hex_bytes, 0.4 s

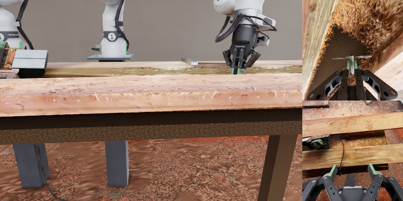R -868 -264 906, -1 88 -48, -100 -2 -2, 85. L 309 146 757, -11 99 -13, 62 -3 -78, 10. Camera 217, 0 30 95, 100 0 0

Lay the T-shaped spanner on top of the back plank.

80080080080080080000A7AF80660580F80080BFFF
